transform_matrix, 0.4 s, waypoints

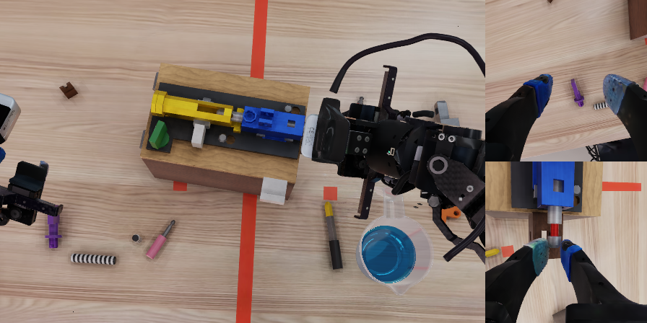R 336 -95 149, 37 45 -81, 92 -11 36, 11. L 269 261 181, 47 -9 -88, -26 -96 -4, 46. Camera 128 1 819, 24 1 -97, 6 -100 0
right matrix: -0.073 0.924 0.375 0.336 0.884 -0.114 0.453 -0.095 0.461 0.364 -0.809 0.149; gripper: 0.011
left matrix: 0.841 -0.262 0.473 0.269 -0.250 -0.964 -0.091 0.261 0.480 -0.042 -0.876 0.181; gripper: 0.046

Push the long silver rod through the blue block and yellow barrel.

right matrix: -0.056 0.940 0.336 0.337 0.880 -0.113 0.462 -0.078 0.472 0.321 -0.821 0.151; gripper: 0.000
left matrix: 0.841 -0.262 0.474 0.270 -0.248 -0.964 -0.093 0.261 0.481 -0.040 -0.876 0.182; gripper: 0.047
